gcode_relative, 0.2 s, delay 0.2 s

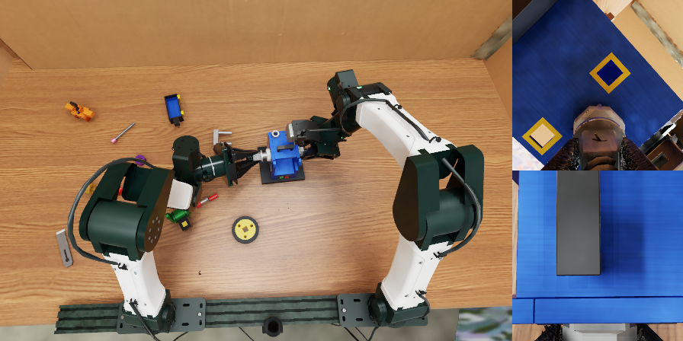R 387 -100 91, -4 48 -87, 100 8 -1, 30. L 374 32 88, 31 -93 -18, 71 11 69, 19. Camera 62 39 785, 37 -2 -93, -3 -100 1

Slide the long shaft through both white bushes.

T1 G91 G1 X0.0 Y0.0 Z0.0 A0.0 B0.0 C0.0 S0.1
T2 G91 G1 X0.7 Y-3.2 Z0.2 A0.0 B0.0 C0.0 S16.8
